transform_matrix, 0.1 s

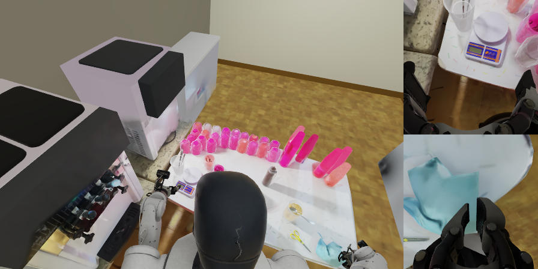R 136 -755 41, 17 -15 -97, -88 -47 -8, 9. L 455 247 271, 80 -12 -59, -16 -99 -1, 121. Camera -77 49 1285, 68 1 -73, 3 -100 1
right matrix: 0.450 -0.877 0.170 0.136 -0.868 -0.474 -0.146 -0.755 0.209 -0.082 -0.975 0.041; gripper: 0.009
left matrix: 0.580 -0.155 0.800 0.455 -0.098 -0.988 -0.120 0.247 0.809 -0.009 -0.588 0.271; gripper: 0.121

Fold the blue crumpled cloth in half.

right matrix: 0.454 -0.874 0.176 0.140 -0.864 -0.480 -0.153 -0.756 0.218 -0.082 -0.972 0.062; gripper: 0.000
